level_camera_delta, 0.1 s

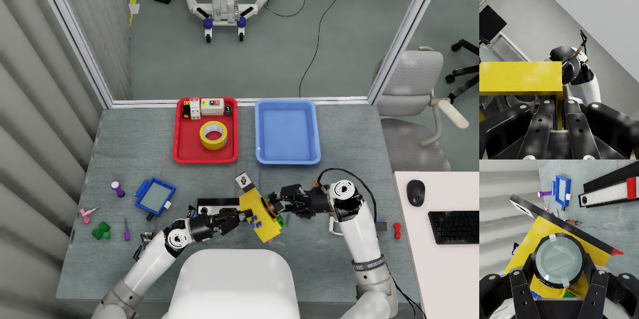R 112 1008 424, -87 49 11, 47 87 -17, 63. L 26 977 383, 95 -21 24, 2 -71 -71, 7. Camera 1292, 0 87 49, 100 0 0

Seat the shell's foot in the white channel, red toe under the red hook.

R500500500500500500513 L500500500500500500493
